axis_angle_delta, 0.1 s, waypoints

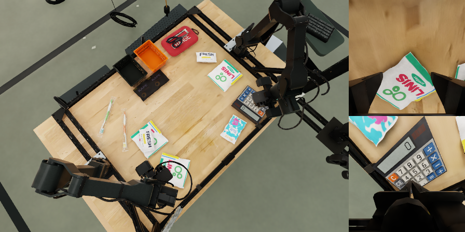R -275 -303 64, 1 -2 -100, 85 -53 2, 0. L -206 308 61, -1 -14 -99, 99 -12 1, 77. Camera -198 199 888, 18 -17 -97, -67 -74 0

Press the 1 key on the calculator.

right position: -0.5 -1.8 -2.0; rotation: 0.03 0.05 1.00 2.5
left position: 0.0 0.0 0.0; rotation: -0.94 0.05 0.34 0.8; gripper: 7.8
